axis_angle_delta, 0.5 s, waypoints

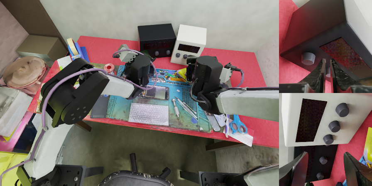R 456 -205 115, 92 -26 -29, -35 -23 -91, 47. L 539 1 85, 99 12 -3, 10 -58 81, 6. Camera 56 -1 554, 48 3 -88, 4 -100 -1

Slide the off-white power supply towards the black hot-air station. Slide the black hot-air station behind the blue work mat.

right position: 1.9 0.5 -1.9; rotation: 0.02 -0.40 0.92 6.9; gripper: 3.8
left position: 2.1 -0.2 0.2; rotation: -0.39 -0.20 -0.90 0.4; gripper: 0.5
